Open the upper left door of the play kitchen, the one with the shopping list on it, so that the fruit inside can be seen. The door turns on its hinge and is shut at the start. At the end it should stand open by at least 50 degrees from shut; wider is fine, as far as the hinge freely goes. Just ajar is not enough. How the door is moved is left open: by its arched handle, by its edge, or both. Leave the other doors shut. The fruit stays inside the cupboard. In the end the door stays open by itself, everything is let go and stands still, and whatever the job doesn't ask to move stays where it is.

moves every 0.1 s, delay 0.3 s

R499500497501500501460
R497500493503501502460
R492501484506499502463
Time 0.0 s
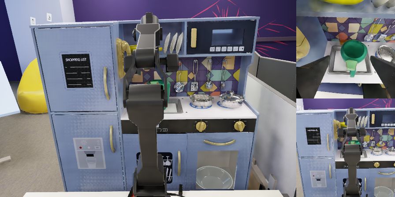C520 R502554457504562578600498497086

R488502478508497500484
R480502470512493500505
R474504466514490500500
R465505465514486501500
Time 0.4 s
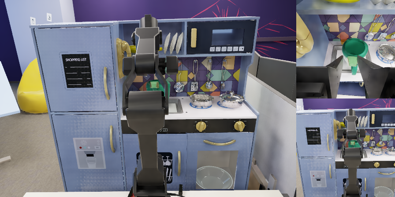C520 R500554451502557582600501498035

R460504466515484501500
R455504474513482502500
R453504479511481503500
R455504491509484503500
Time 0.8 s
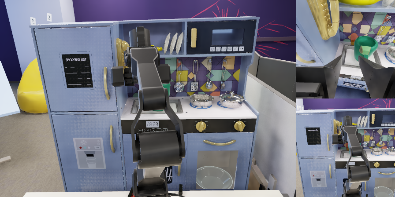C520 R486556438485540590599500516035

R458504500507486502500
R467503511505491502500
R474504517503495501500
R482502518
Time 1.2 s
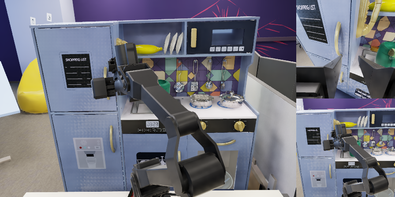C520 R469557433465527590593500537035

R488502517
R494500513
R496499509
R497499504
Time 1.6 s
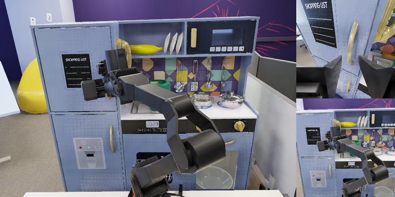C520 R461559440460525588591500542035

hold
hold
hold
hold
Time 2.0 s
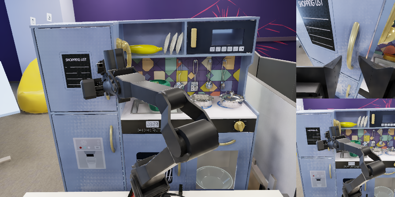C520 R460559442460525588591500541035

R499499500500500500494
R498500501500500500494
R498499501500500500489
R499500500500500500489
R499500497501500500489
R498500494500500500494
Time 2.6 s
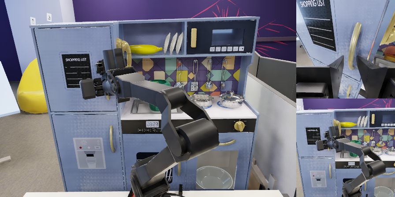C520 R459559442460525588591500542024

R496500486500498500493
R495499480500498500495
R492500473500495500495
R490499470500494501495
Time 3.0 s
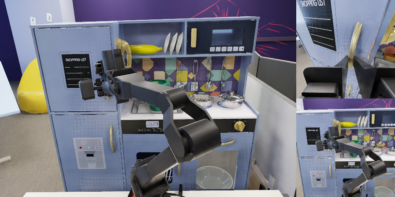C520 R458559440460525588591499542008

R488500471500493501504
R487500473500493500500
R488500479500494500500
R490499483500494500500
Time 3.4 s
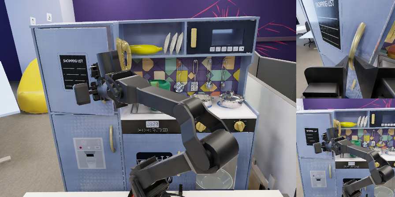C520 R455559429454525585588499548007

R493499489500496500500
R494499492500497501500
R496499496
R498500498
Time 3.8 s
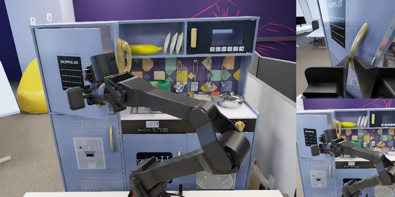C520 R452559422448525582584498554007

hold
R498499499
R498499499
R498499499
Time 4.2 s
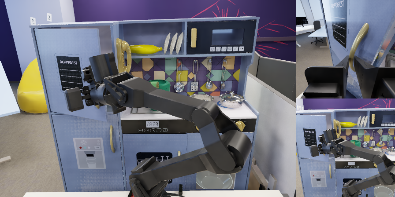C520 R451559421448525582584499554007

hold
R498499499
R498499499
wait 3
R499499499500499500518
R498499499500499500518
R501499494500498501511
R506500491500498500500
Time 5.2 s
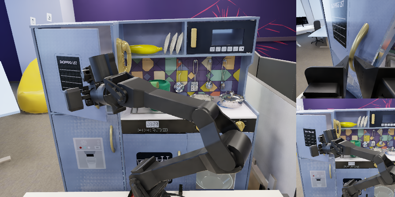C520 R451559421448525581584499554013

R512501485500497500500
R516501480500496499500
R520500489500501499500
R523500501500506500500
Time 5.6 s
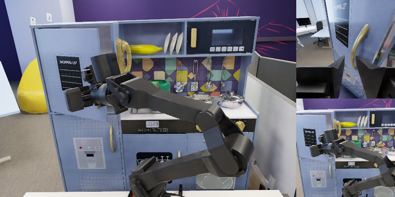C520 R453559418444524580582500557023

R527500511500510500500
R528501515500512500500
R527501516500513500500
R526500517500513500500
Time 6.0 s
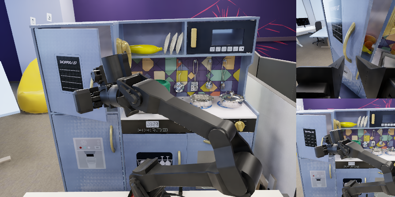C520 R462559416449524583585500552023

R515500520500509500500
R505499522500506500500
R493501523500502500500
R488501524500499499500
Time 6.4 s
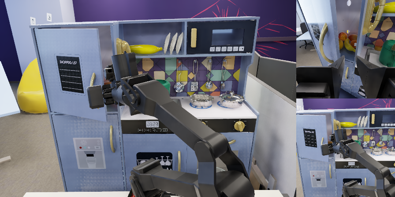C520 R472558423464522590593501537023

R484501512500496499500
R483501501500494500500
R483502490500492500500
R485501484500492500500
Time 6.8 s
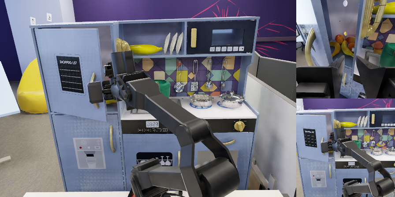C520 R467559432463524590592500539023

R482501478500489500500
R481501477500488500500
R478500475500486500500
R475501473499484499500
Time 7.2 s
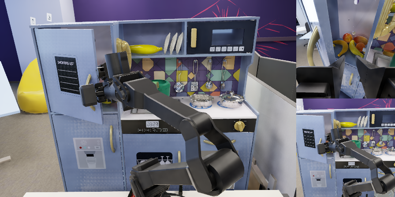C520 R460559426452524584587500549023

R471500471500483499500
R469500472500483500500
R466500473500483500500
R466500476500484500500
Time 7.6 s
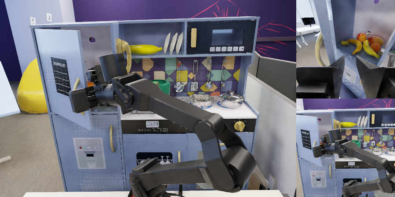C520 R450559415435525572575500567023

R466500479500486500500
R466500481500488500500
R469499485500490500500
R472499488500492500500
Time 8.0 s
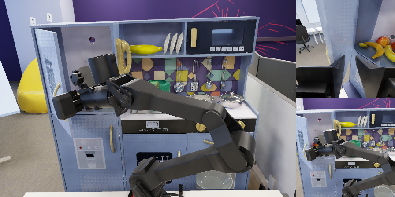C520 R437558405421523557559500581023

R481499493500495500500
R487500495500496500500
R495500498
hold
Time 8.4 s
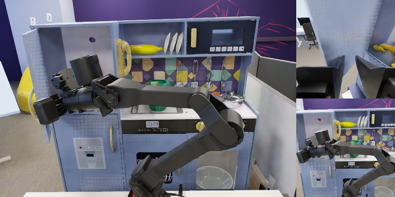C520 R426559400415524547548500588023

hold
hold
hold
R506500501500501500500
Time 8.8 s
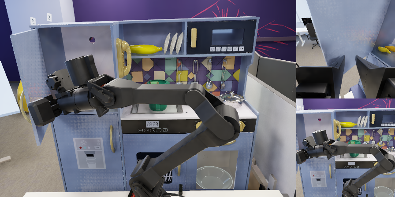C520 R424560399414524545547500588023

R511500500
R519500500500503500500
R524500500500503500500
R528501500500504500500
R529501500500505500500
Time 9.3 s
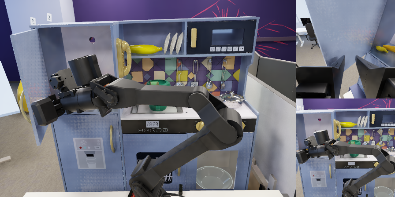C520 R428559399415524547548500588023

R522501499500503500500
R515500500
R507500500
hold
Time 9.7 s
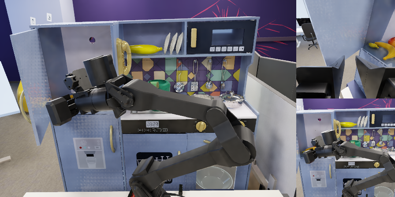C520 R439559399418524552554500584023

hold
hold
hold
hold
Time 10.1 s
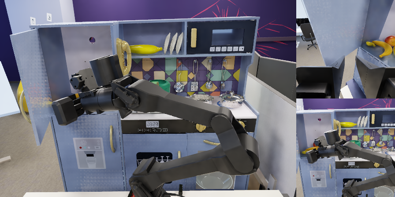C520 R441559399418524552553500585023

hold
hold
hold
hold
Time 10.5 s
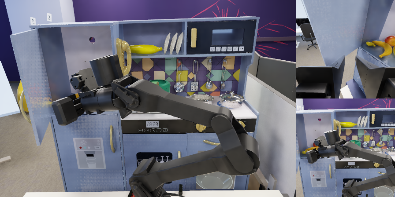C520 R441559399418524552553500585023

hold
hold
hold
hold
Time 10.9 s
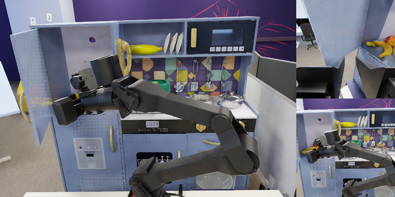C520 R441559399418524552553500585023

done
